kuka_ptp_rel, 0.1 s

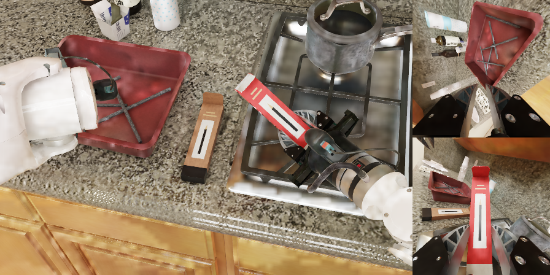R joints 2 -23 -23 -116 56 0 -15, 555 -82 124, 79 57 -24, 61 -65 46, 37. L joints -65 -53 66 -108 -61 49 -15, 558 305 205, 66 30 -69, -68 -15 -72, 17. Camera -13 -19 839, 60 9 -79, 6 -100 -7

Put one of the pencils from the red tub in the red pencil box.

R: PTP_REL {A1 -2.41, A2 -2.08, A3 -0.42, A4 0.65, A5 -3.34, A6 -3.15, A7 -5.45}
R: GRIP(23.8)
L: PTP_REL {A1 1.74, A2 -1.31, A3 -0.27, A4 1.89, A5 -6.76, A6 0.52, A7 4.03}
L: GRIP(17.4)
